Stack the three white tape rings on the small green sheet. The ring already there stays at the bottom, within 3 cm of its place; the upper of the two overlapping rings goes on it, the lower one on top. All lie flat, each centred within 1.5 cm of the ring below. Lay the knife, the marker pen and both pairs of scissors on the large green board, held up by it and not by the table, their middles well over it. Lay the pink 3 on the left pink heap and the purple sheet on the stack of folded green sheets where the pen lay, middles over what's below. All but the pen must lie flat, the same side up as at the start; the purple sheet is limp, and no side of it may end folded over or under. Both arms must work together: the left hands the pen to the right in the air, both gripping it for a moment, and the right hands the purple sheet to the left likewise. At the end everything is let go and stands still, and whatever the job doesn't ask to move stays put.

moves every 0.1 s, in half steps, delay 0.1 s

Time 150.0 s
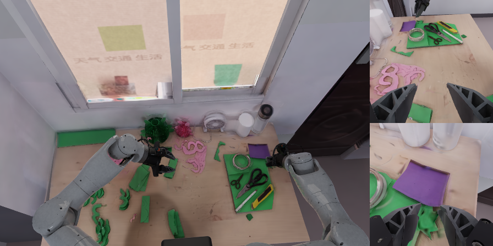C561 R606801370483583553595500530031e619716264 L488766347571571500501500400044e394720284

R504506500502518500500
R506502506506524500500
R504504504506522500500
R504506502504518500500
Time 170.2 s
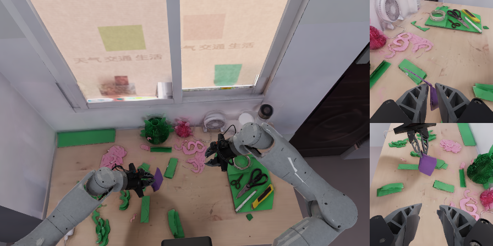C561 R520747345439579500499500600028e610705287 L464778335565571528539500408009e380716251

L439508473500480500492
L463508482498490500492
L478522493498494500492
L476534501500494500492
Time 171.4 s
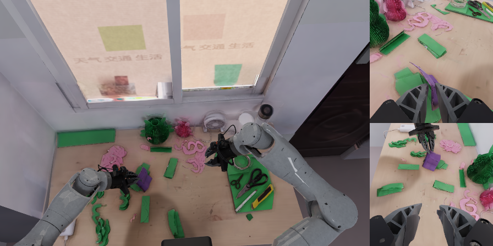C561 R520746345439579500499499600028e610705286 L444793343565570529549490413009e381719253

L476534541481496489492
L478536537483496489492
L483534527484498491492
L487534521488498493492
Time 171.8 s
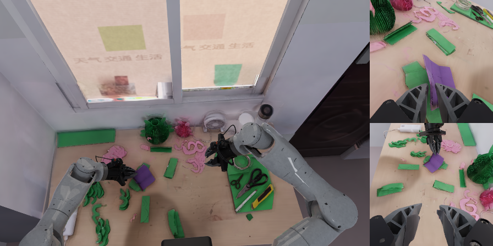C561 R520746345439579500499499600028e610705286 L440800350570568519548474416009e386728263

L489532515490498493492
L489534513490500495492
L494520508494500498514
L498506504498500500514
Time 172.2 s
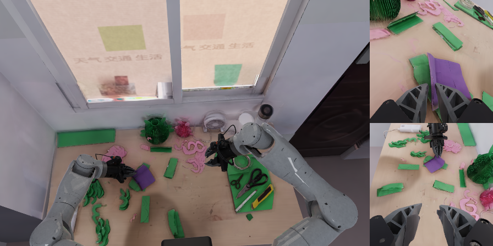C561 R520746345439579500499499600028e610705286 L438807353573567515547466419010e390732270

L500502502500500500510
hold
L484484505
L465472510
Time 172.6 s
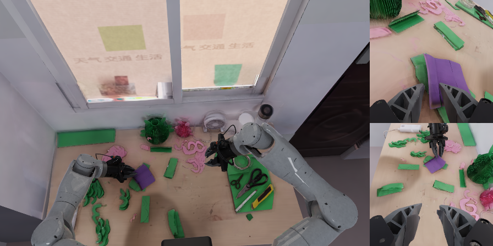C561 R520746345439579500499499600028e610705286 L438807353573567514547465419021e390732271

L465456512
L479450509
L490452505
L498462502
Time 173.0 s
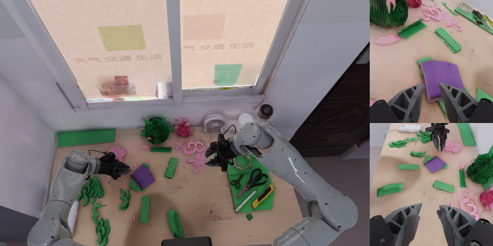C561 R520746345439579500499499600028e610705286 L432799355573567515548465419021e389729270

L500470502
L502474500
L502476500
L502480502
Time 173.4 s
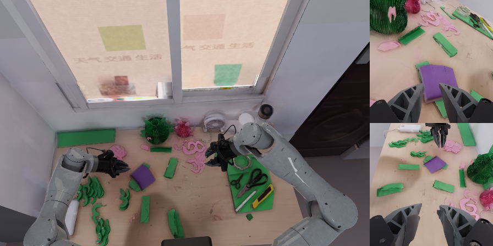C561 R520746345439579500499499600028e610705286 L432794355573567515548466419021e388727269

L502484502
L500486500
L500486500
L502486500
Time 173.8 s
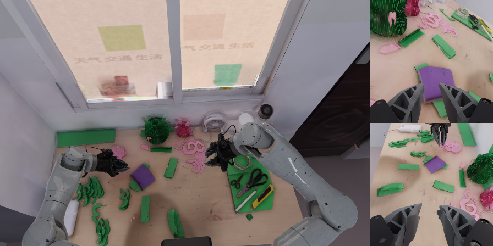C561 R520746345439579500499499600028e610705286 L432791355573567515548466419021e387726269

L502486500
L502490500
L502494502
hold
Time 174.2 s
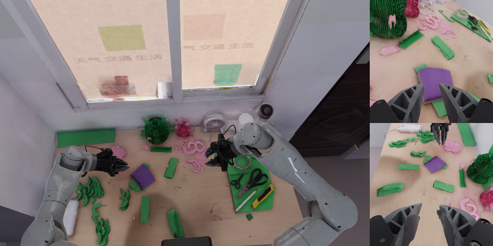C561 R520746345439579500499499600028e610705286 L432790355573567515547466419021e387726269

hold
hold
hold
hold
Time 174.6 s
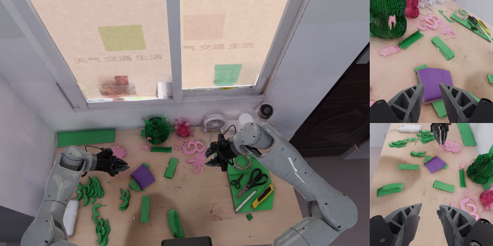C561 R520746345439579500499499600028e610705286 L432790355573567515547466419021e387726269

hold
hold
hold
hold
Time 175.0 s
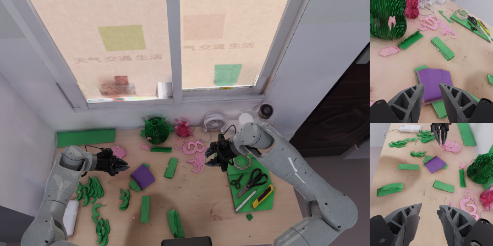C561 R520746345439579500499499600028e610705286 L432789355573567515547466419021e387726269

hold
hold
hold
hold
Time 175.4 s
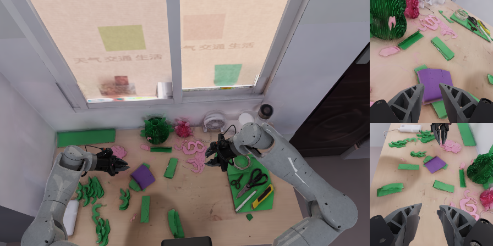C561 R520746345439579500499499600028e610705286 L432789355573567515547466419021e387726269

done
